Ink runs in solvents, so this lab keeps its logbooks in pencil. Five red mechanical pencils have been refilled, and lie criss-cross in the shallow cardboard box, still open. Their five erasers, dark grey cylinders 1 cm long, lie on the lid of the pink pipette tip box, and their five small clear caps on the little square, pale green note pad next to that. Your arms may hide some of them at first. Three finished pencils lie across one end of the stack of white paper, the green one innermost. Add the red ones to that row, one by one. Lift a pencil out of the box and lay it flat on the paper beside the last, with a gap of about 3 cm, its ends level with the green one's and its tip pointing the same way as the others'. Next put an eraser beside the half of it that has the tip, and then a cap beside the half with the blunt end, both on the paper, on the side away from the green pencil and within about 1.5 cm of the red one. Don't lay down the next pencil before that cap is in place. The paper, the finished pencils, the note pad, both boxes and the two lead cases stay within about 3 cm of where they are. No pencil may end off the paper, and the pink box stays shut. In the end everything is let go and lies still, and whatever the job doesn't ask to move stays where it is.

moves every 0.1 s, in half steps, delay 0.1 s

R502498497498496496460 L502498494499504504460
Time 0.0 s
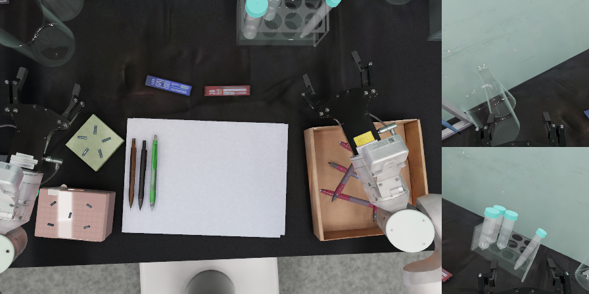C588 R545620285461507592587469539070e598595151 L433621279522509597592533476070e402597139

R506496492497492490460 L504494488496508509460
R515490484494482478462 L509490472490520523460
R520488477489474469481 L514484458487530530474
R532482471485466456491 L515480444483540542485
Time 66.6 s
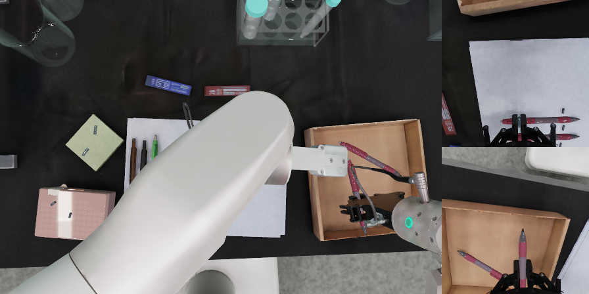C588 R561631229499600500400499495009e614532180 L505642249500600500496500400004e454543199

R501496498498522499492 L494524501
R499500502500506500492 L498510503e493520500
L498506503e491518498
hold
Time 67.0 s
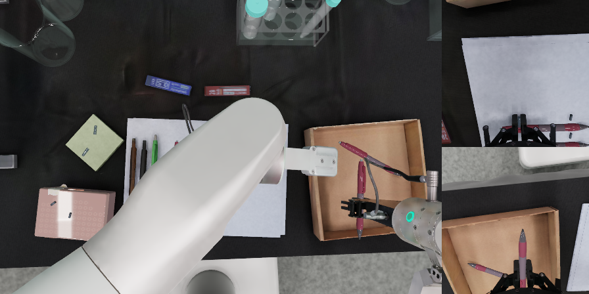C588 R560630229500600499400500504009e613530181 L504645249499600501496501400004e454546198

hold
L496498505
L496498505
L498498503
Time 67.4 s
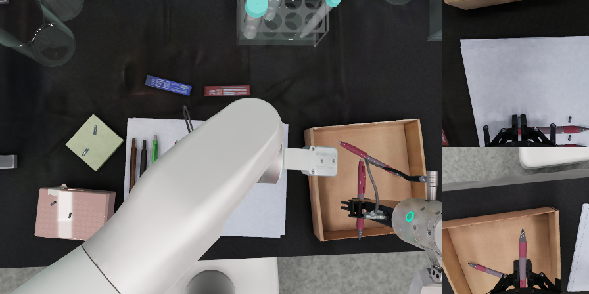C588 R560630229500600499400501504009e613530181 L504645249499600500496500400004e453547198

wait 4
L500498500500500500514
L499498502500500500510
R497498500 L499492502500500500507
R494498501 L500488500
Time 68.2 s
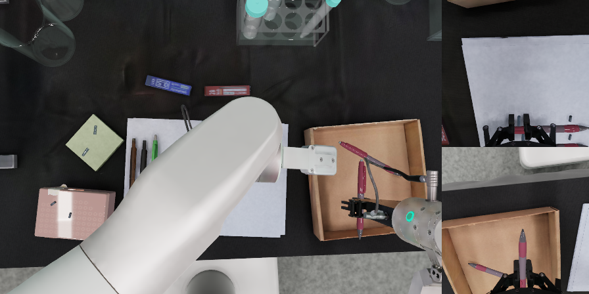C588 R560630229501600499400501504009e613530181 L504645249499600500496500400013e453547199

R492496501 L502476501
R490494503 L501468498
R479494504 L478464493500520500500
R470496507 L455464483500540500500
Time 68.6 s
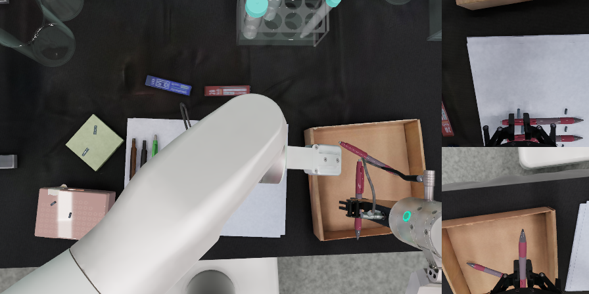C588 R559629229501600499400501505009e612530182 L504640248500600500494500400013e450543199

R453498509 L416464472502560501500e397450500
R439500511 L395464463500574500500e380444489
R409508514 L383466452498580499500
R388516518 L376468451500584500500
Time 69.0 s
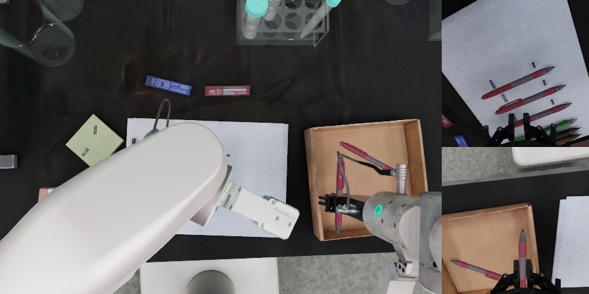C588 R546629232501600499400501506009e603530190 L485633241500600501443501418013e429532197

R377522517 L373470452499584502500
R375524519e394510563 L373472452499584502500
R389526514e401510551 L379476454500582500500
R402526513 L384478455500576500500
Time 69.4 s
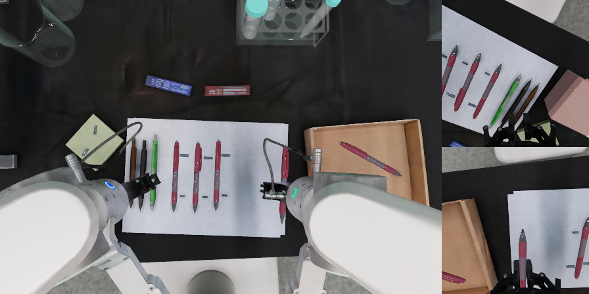C588 R526633236501600499400501505009e588532201 L463628233500600501408500462013e411523189

R426524509 L399482458500566500500
R438522506 L413486462498556499500e422512438
R462518504 L433492469498544499500e436524449
R477516500 L449500474498534499500
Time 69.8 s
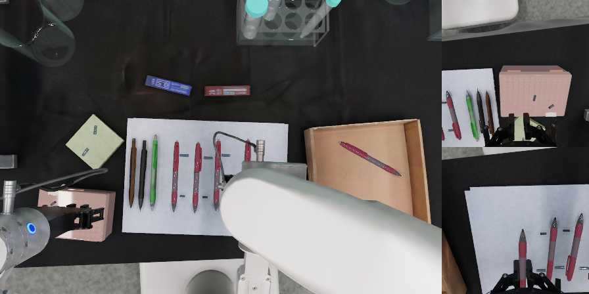C588 R512637238501600499400501504009e575534206 L442625226500600501400499509013e395521177

R488510499 L469504481498524499500
R494504498e492490501 L482506487498514499500
Re494488501 L493506492498506499500
L499504494
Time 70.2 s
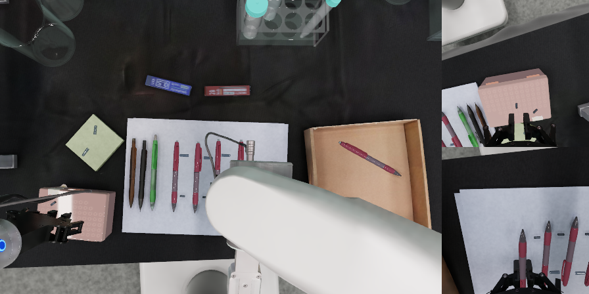C588 R510639238501600499400501505009e573535207 L436625223500600501403500524013e389523172

hold
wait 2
R498508499 L502512497
R498514499 L504520498
R500522497 L504528498498498499500
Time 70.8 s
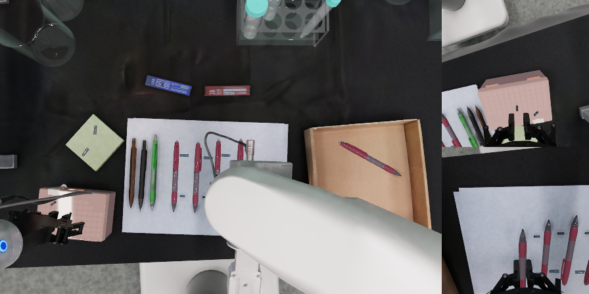C588 R510639238500600499400500504009e572535207 L436626222500600501403500524013e389524172

R501526498 L503530500
R502526497 L501528498
R501522498 L501524498
R501514498 L501516498
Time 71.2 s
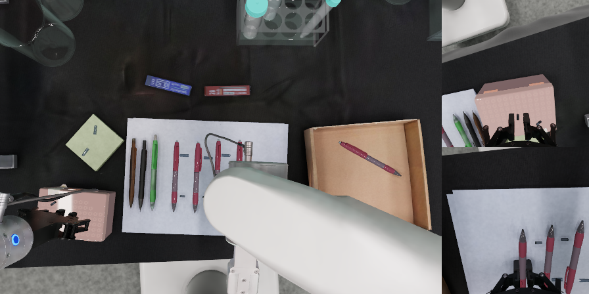C588 R510643238500600499400500504009e571537207 L436632222501600500403501523013e389527173

R501508498 L501510498
R503504500 L503504500
L503502500
hold
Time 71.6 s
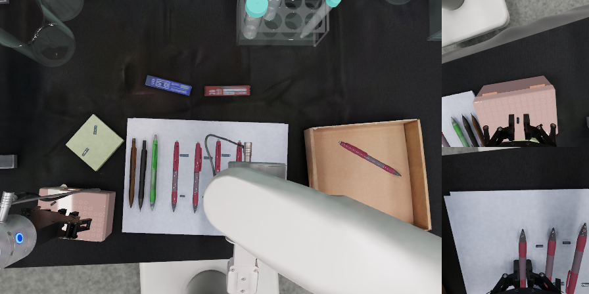C588 R510645238501600499400501504009e571538207 L437633223501600500403501523013e390528174

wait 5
R500500500500500500514 L501504498500500500487
R500500500500500500512 L501506498500500500487
R500494500500500500510 L501504498499500502494
R500490500
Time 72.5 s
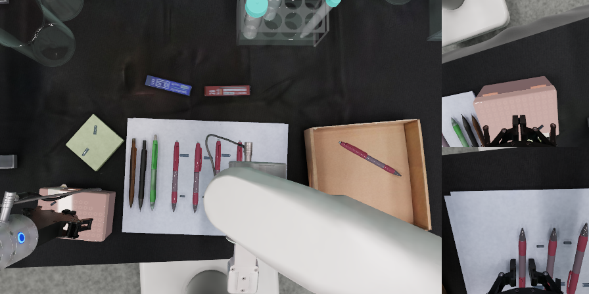C588 R510645238501600499400501504019e571538207 L437633222501600500403501523003e390528174

R500476500 L501498498
R499464502 L498492499
R524456508502486501500 L498482499
R550454510502470501500 L499472502
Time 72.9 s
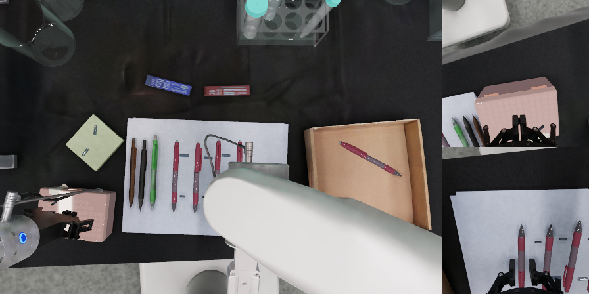C588 R511640237501600499400501502020e573535206 L437633222501600499403501523003e390527175

R594462519502456501500 L526474505503480500498
R621472522500446500500 L554480508503462500498
R643482523501444498500 L592492512502444501498
R643488523500444500500 L615500514500430503498
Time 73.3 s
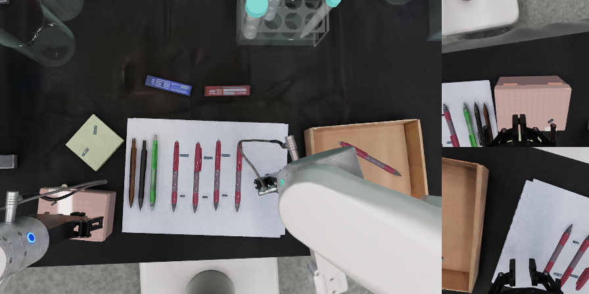C588 R533634241501600500408501460020e588531201 L447629223501600501400501495003e396525179

R641496519499444502500 L630508514499424502498e582518567
R638502517499446502500 L634512512500420500498e587530564
R634510512497446500500e551482459 L638516510500420500498
R646512510497442498500e535460467 L638518510500420500498
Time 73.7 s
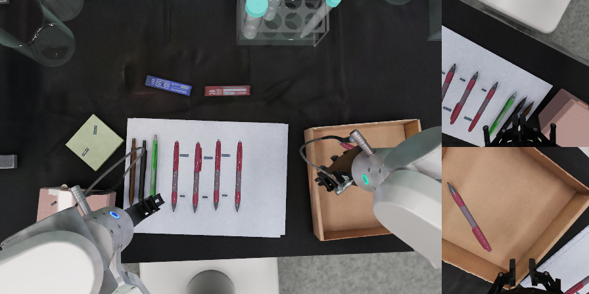C588 R553634245499600501426500432020e601532193 L474631226500600501421501439003e413529191

R638514510496446495500e525460474 L636520510500422500498
R622514505496452495500e521476479 L634522509500424500498
R579514502498470496500 L620520508498434499498
R533512503498488499500 L606520505498442499498
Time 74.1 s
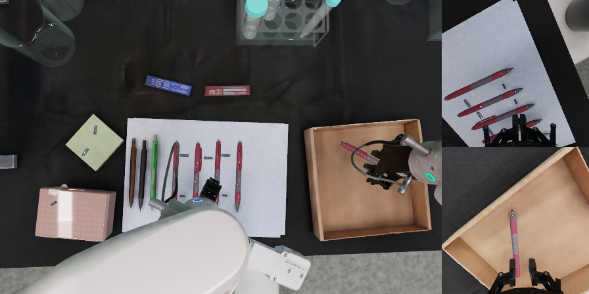C588 R574638246501600500450501414020e605528190 L499635228499600501466500406003e432539198

R505506504 L581518506501452498498
Re509518494 L567516501500462497498
Re512520491 L542514501498476499498
R495502496 L527512501498486499498
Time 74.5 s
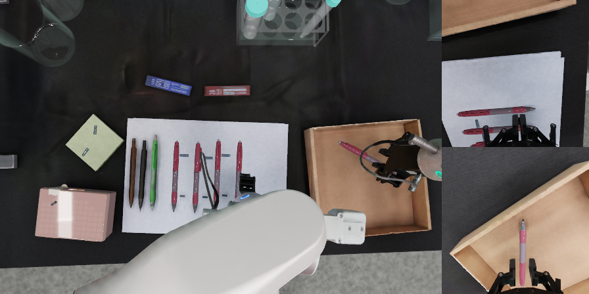C588 R574639247501600500452500412020e605529189 L512638229500600501493501400003e444547199

L512506501500492500498
L506502499
hold
hold
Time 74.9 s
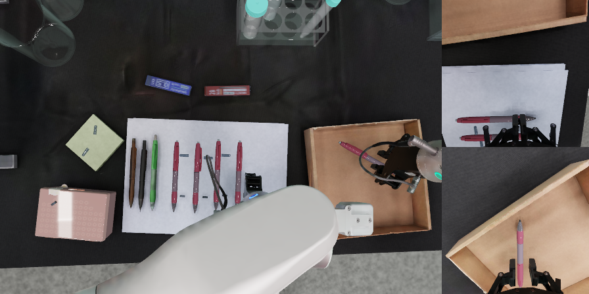C588 R574639246501600499451500413020e606530189 L514639229499600501497501400003e446549199

hold
hold
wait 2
L500506500
L502512501
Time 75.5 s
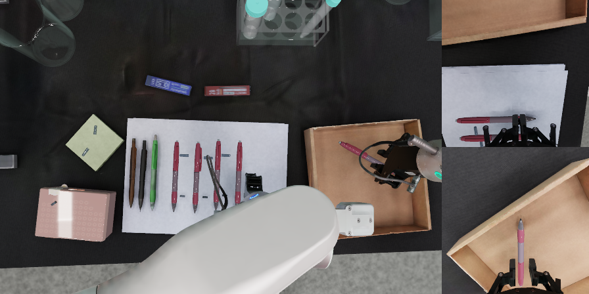C588 R574639247501600500452500413020e606530189 L514639229499600501497501400003e446549199

L500522500
L500526500
L497524498
L497520498
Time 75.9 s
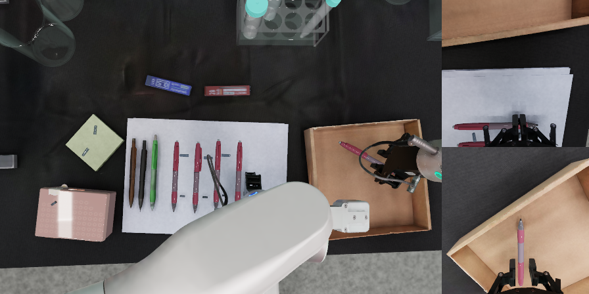C588 R574639247501600500452500413020e606531189 L514643230500600501497501400003e447551198

L497514500
L497510500
L500504500
hold
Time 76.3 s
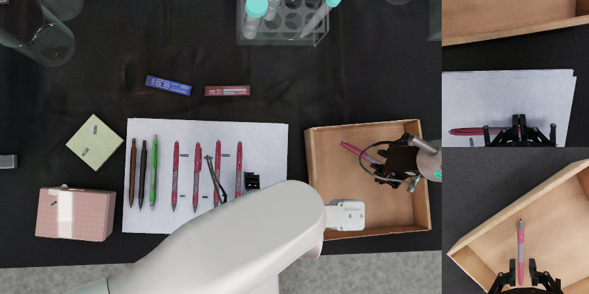C588 R574639247501600500452500413020e606531189 L514645230500600501497501400003e447553198

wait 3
L498500499500502500514
L500500500500502500511
L499494502500500500508
L499488502
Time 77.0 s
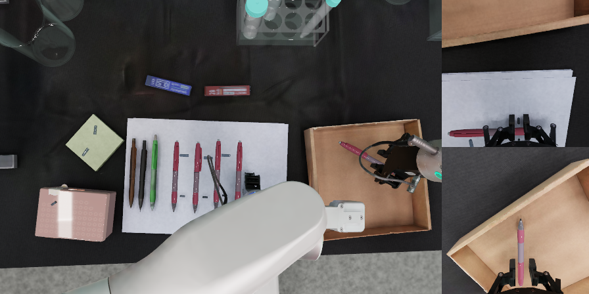C588 R574639247501600500452500413020e606531189 L514645229500600501496501400012e447553198

L499476502
L499464502
L474464515500518500500
L449470524500536500500
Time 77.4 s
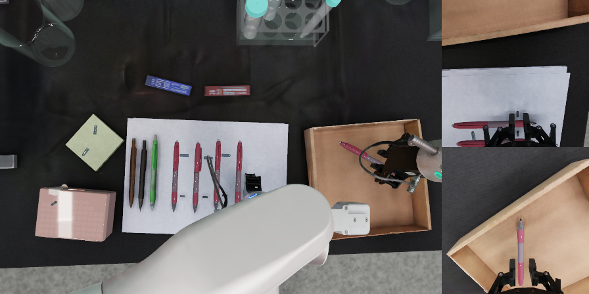C588 R574639247501600500452500413020e606531189 L514641229500600500493500400013e446549199

L406476544503554502500
L386480551502568501500
L367484560502572501500
L365488558502574501500
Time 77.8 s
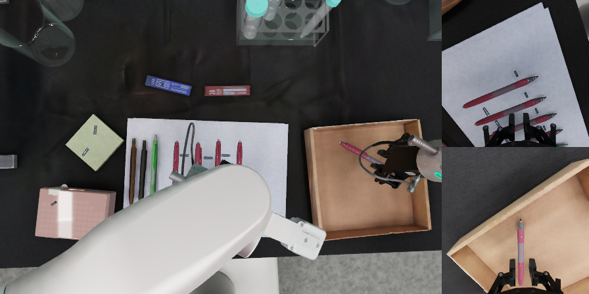C588 R574639247501600500452500413020e606531189 L497637237501600500452500413013e435540199

L364490557502574501500
L365492556502574501500e448470486
L369494556502570501500e460478487
L369494556500568503500
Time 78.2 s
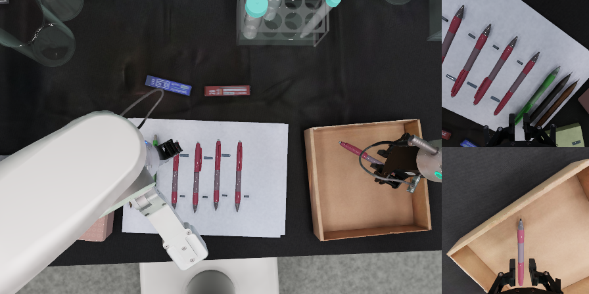C588 R574639247501600500452500413020e606531189 L471636247501600500412501453013e423534196

L387498550502560501500
L401502541500552500500
L425508526497540500500
L439508521499530502500
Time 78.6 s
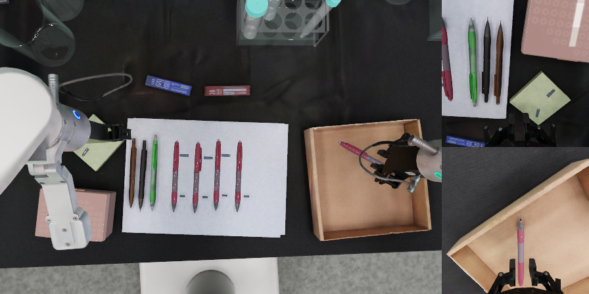C588 R574639247501600500452500413020e606531189 L448635258500600500400500499013e418535195

L464508515500520500500
L480510507500512497500
L492506501
L496502499
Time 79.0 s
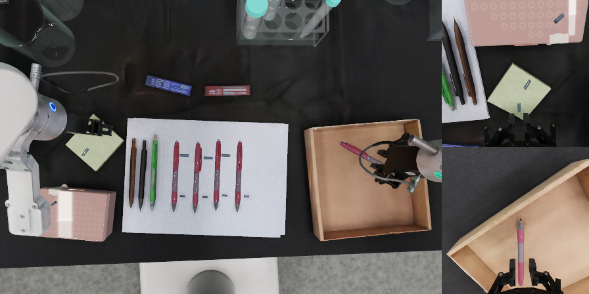C588 R574639247501600500452500413020e606531189 L442637260501600500401500510013e417537194

hold
hold
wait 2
R503508500 L500510500
R503518500 L500518500
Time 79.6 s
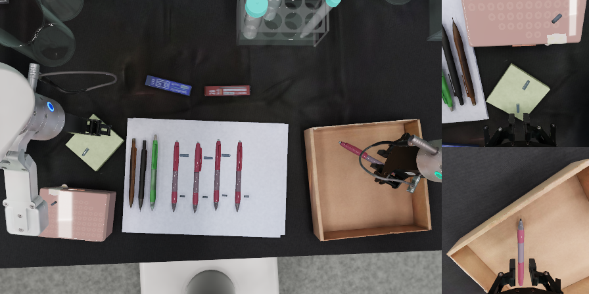C588 R574639247501600500452500413020e606531189 L442637260501600501400501510013e417538194

R501526498 L501526498
R498530499 L504530501
R496526499 L503528500
R497522500 L503524500e518504506
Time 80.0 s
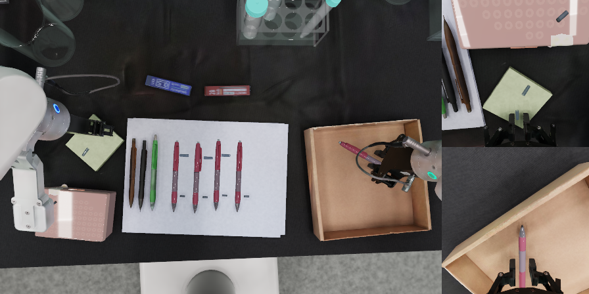C588 R575644247501600500451500413020e606533189 L442642260501600500400501510013e418541195

R497514500e501516498 L503514500e515498506
R497508500e504514498 L498506503
R498506496 L498502503
R500504497
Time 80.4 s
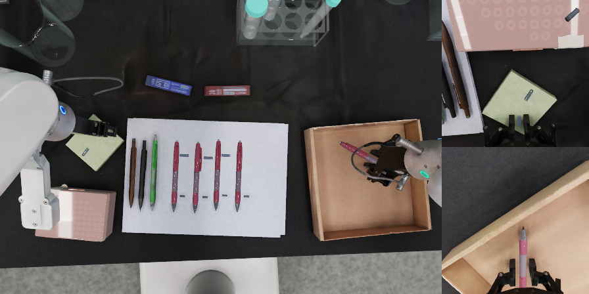C588 R574646247501600500452500412020e605536190 L442644260501600500400501510013e420541196

hold
hold
hold
R500500500500502500480 L500504500499500502487
R500500500500502500480 L500506500499500502487
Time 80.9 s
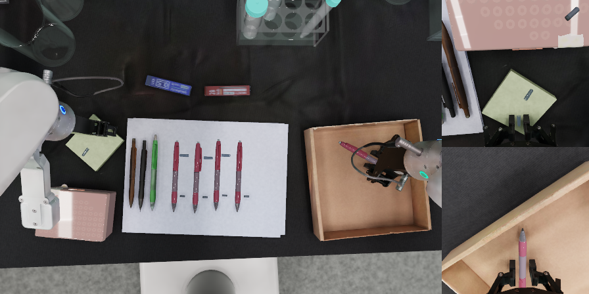C588 R574646247501600500451500413015e605536190 L442645260501600500400501510009e420541196

R500500500500500500490 L501504498500500500495
R500502500500500500492
R500494500500500500492 L501496498
R500488500500500500492 L501492498
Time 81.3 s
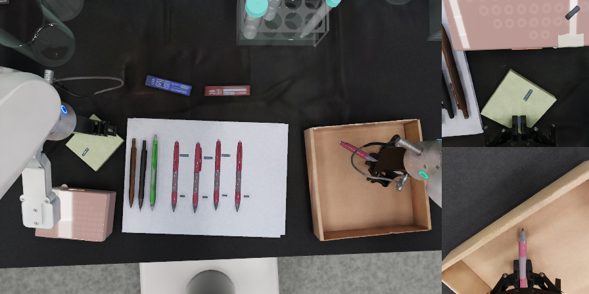C588 R574646247501600500451500413009e606535189 L442645260500600501400500510004e420541196

R500474500 L501482498
R500466500 L499472502
R502458501 L526466499500480500497
R502456501 L553466493501460498497
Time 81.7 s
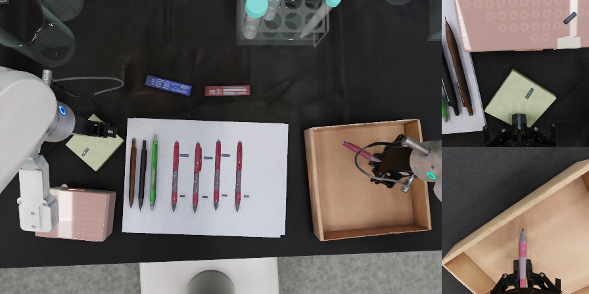C588 R574641246501600499451500413009e607534188 L444641259501600500400501503004e421539196

R500468503502520501492 L592470487501444498497
R500480503502538501492 L617474481500430497497
R500486500500558500492 L637480476498424496497
R500486497500574500492 L642482475498422496497
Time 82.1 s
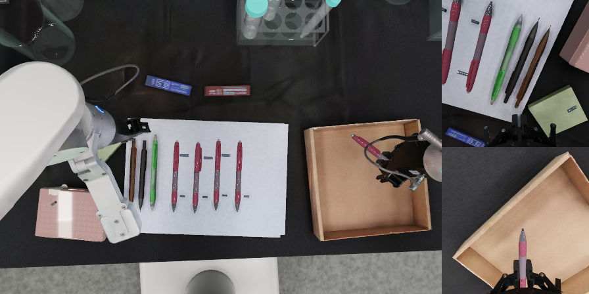C588 R574635247501600500435501424009e609533187 L463637256503600501408503460004e425535197

R501488496499576502492e509512492 L645488474496422495497
R505486494498580499492 L647492471495424494497
R508482496497580498492 L643498473495424494497
R506480495497582498492e496462502 L642502475495424494497
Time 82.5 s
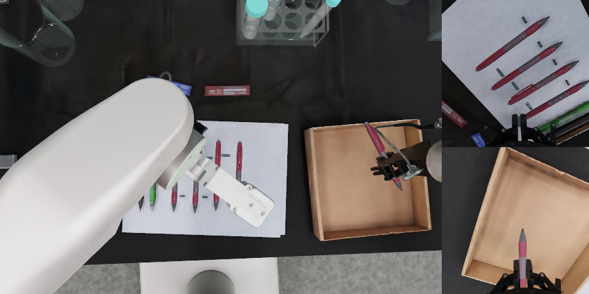C588 R573633248499600501407499463009e610535185 L494635251506600500453503412004e439539199

R512482494497574498492e495460504 L625510477495432496497
R512480497496560495492e495466504 L613516477495442496497
R509484502498534496492 L565532487496464495497
R500492503501514498492 L526546492498482496497e519552492
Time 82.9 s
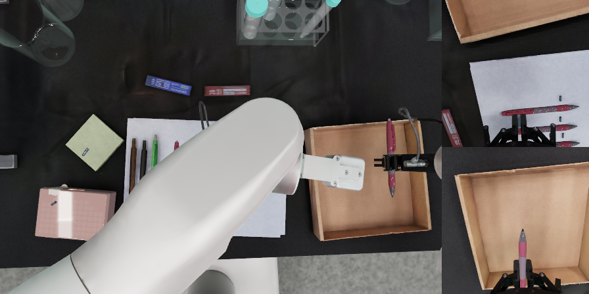C588 R574631247500600499400500502009e610531185 L515639247508600500492501400004e452546199

R502498501501506498492 L498540499498490499497e502540494
L502526494
L502510501
L500504503
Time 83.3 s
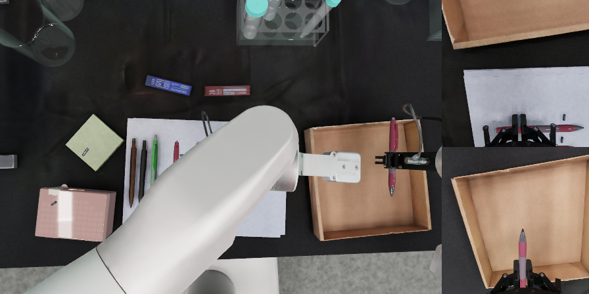C588 R575630247500600499400500504009e610530185 L514645246508600500496500400004e454551198

hold
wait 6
R498498499 L502498501500500500514
R497498500 L502498501500500500510
R496498499 L501494498500500500507
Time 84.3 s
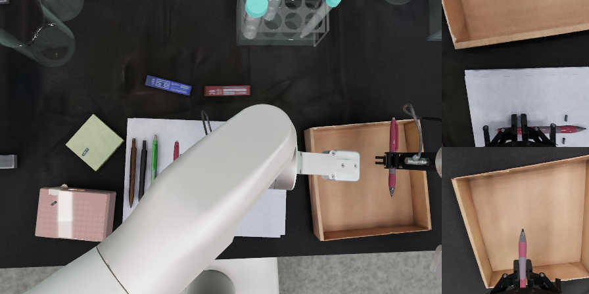C588 R574630247500600499400501505009e610530185 L514645247509600500496501400013e454551198

R493498500 L500488500
R491496498 L499474502
R488494499 L498464503
R478494496 L474462498500494500500
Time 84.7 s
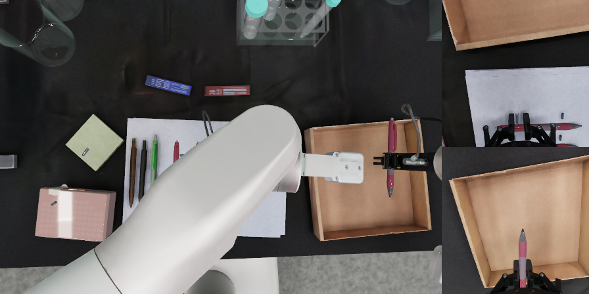C588 R573630247500600499400501505009e609530185 L515642246509600500496500400013e452550198

R468496496 L449464494500486503500
R449500491 L411466488499478504500
R433502489 L393466479499474502500e381488495
R402506483 L376468479499472502500e369492484
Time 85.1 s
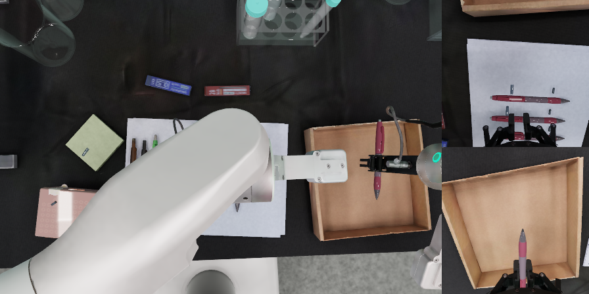C588 R566629245501600499400501506009e607529188 L502636244506600500508500400013e439545199

R380512479 L374472475499470502500
R368520472 L372474470498470503500
R368524472 L371476472498470503500
R381526475 L371478472498468503500
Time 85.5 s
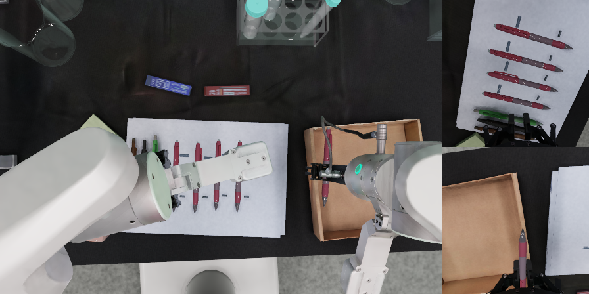C588 R543632242501600500400501506009e597530195 L477630238504600500528499404013e415543193

R396526479 L368476475500468503500
R420524482 L365476480502470507500
R434522485 L371480478501470506500
R460518490 L390484479501474506500
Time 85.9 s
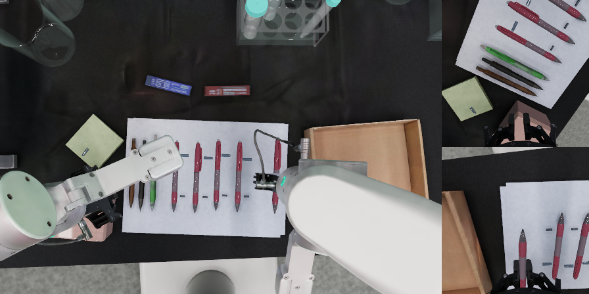C588 R523637238501600500400501505009e585533202 L449626232502600500551499414013e397535182

R475516493 L403488482500478503500
R490508497 L425492486500484503500
R494504498 L438496488500486503500
L460500493500490500500e489476482
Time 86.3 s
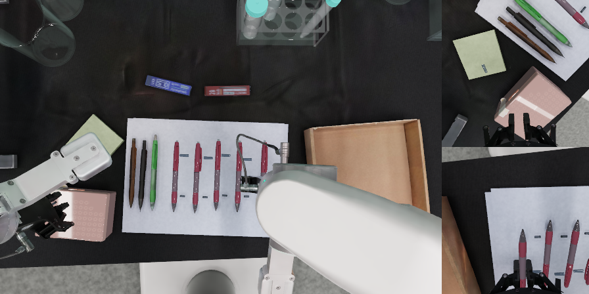C588 R521638237501600499400501505009e582534204 L433625229499600500561500421013e389530173

L474502495500492500500e497474490
L483498502
L496498502
hold
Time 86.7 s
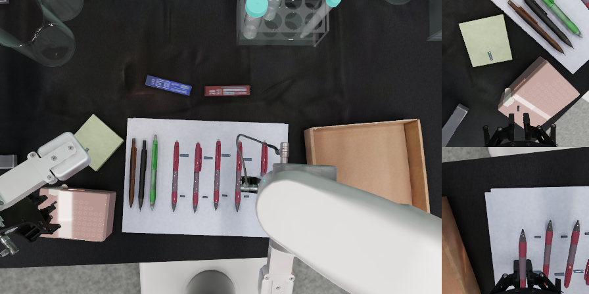C588 R521639237501600499400501505009e582535204 L430626228499600500564500423013e388528172

hold
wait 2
R499506502 L500506500500506500500
R499514504 L500516500500510500500
R499522504 L500524497500508500500
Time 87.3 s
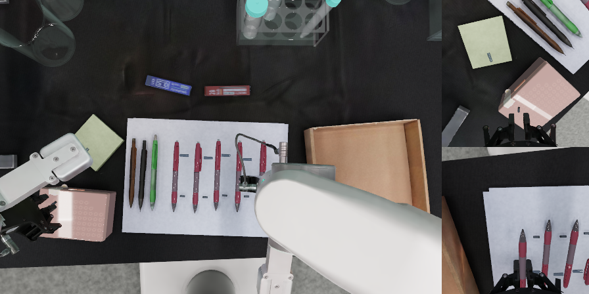C588 R520639238500600500400500505009e581535204 L430626229500600500561501421013e388527172

R502526501 L500530497500506500500e513488512
R502524497 L498530496e515488514
R502520497 L493520500
R501514498 L497512500
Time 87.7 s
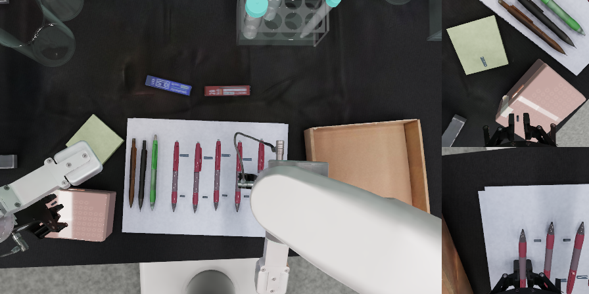C588 R520643238500600500400500505009e580537204 L431631228500600501558501419013e390526174

R501510498 L498510499
R501504498 L498506499
L498504499
hold
